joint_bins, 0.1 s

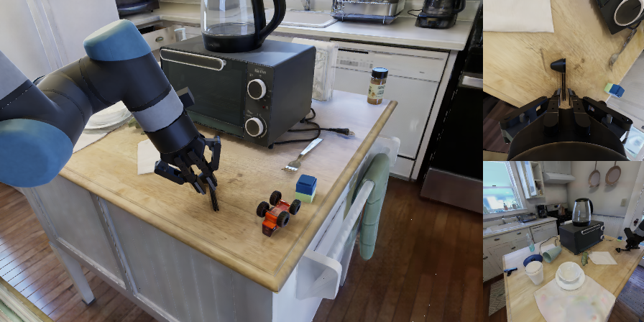R joints -230 -81 144 -174 -88 -88, 382 -230 47, 26 -24 -94, 57 -74 35, 16. Camera 10 -547 411, 71 44 -55, 51 -86 -4

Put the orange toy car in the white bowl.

129 123 118 154 126 128 167
